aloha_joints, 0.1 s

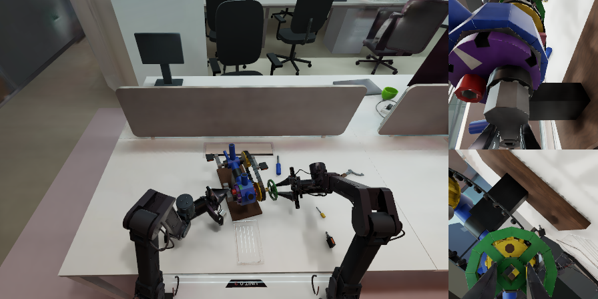R joints 1 105 64 -28 -69 62, 362 -145 114, 12 94 -33, -71 -15 -69, 27. L joints -21 107 26 81 36 90, 347 54 126, 53 -85 -4, -5 2 -100, 17. Camera -120 72 890, 67 0 -74, -1 -100 0
[-0.366, 1.871, 0.461, 1.411, 0.633, 1.579, 0.19, 0.010, 1.840, 1.113, -0.488, -1.205, 1.090, 0.31]

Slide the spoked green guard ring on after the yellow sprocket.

[-0.368, 1.883, 0.467, 1.431, 0.649, 1.582, 0.00, 0.019, 1.820, 1.107, -0.447, -1.199, 1.110, 0.00]
